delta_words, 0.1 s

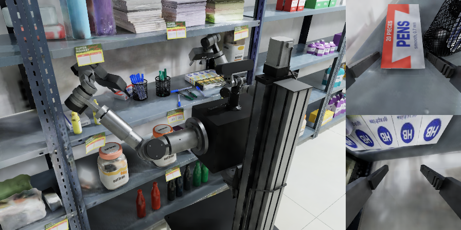R 145 539 1631, -28 69 66, -92 0 -39, 64. L -284 611 1331, 29 78 55, 88 1 -48, 92. Base. Camera 638, 0 49 87, 100 0 0

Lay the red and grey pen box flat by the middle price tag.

R right 0 open 1 L right 2 down 4 away 3 tipaway 0 open 1
